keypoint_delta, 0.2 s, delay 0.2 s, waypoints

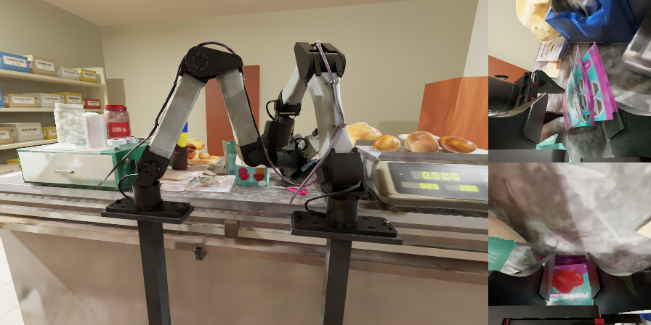R 166 222 811, -5 100 8, 82 0 57, 50. L 193 183 740, 74 18 64, 37 69 -62, 78. Camera 243, 0 22 97, 100 0 0

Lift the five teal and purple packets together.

R499503500502501498501501499 L503490500505485502503492495
